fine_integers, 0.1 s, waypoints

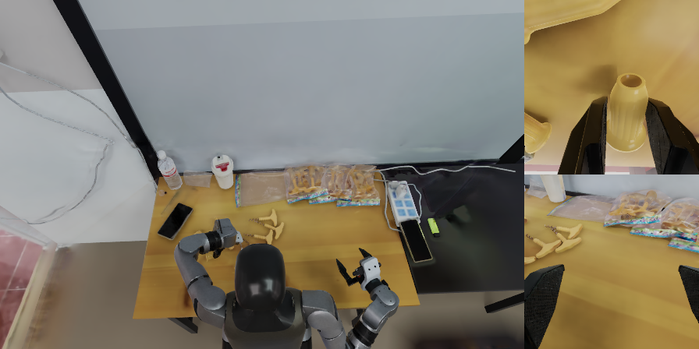R 170 -277 181, 89 38 -26, 39 -92 -2, 82. L 249 182 35, -18 29 -94, -94 -34 7, 24. Camera -163 -10 1152, 57 1 -82, -2 -100 -2
17040,-27687,18125,-22676,-4437,-17271,8220,24892,18236,3500,-24184,17215,4753,2449

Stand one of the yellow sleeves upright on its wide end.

17039,-27686,18132,-22675,-4441,-17272,8220,24487,18045,6100,-24386,17287,5005,1393
